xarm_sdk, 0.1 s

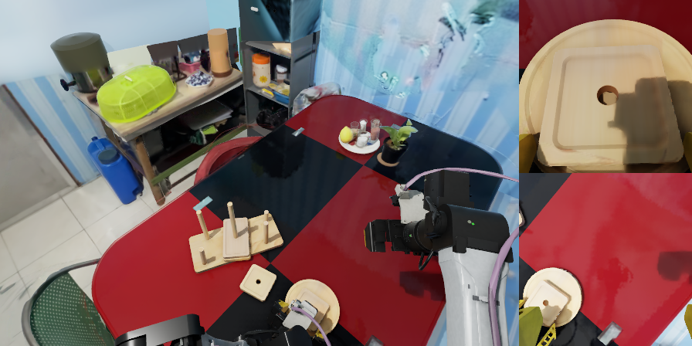R 273 -275 299, 46 2 -89, -1 -100 -2, 94. L 181 -78 28, 64 -49 -60, -61 -79 -1, 94. Camera -49 4 852, 69 4 -72, 2 -100 -3
right.set_servo_cartesian([272.9, -274.9, 299.1, -178.5, -27.2, -1.2])
right.set_gripper_position(850)
left.set_servo_cartesian([181.0, -78.3, 27.8, -179.3, -53.4, -38.3])
left.set_gripper_position(845)

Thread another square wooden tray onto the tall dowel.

right.set_servo_cartesian([273.0, -274.8, 299.2, -178.4, -27.2, -1.2])
left.set_servo_cartesian([183.2, -79.8, 29.2, -179.6, -53.7, -37.7])
left.set_gripper_position(850)
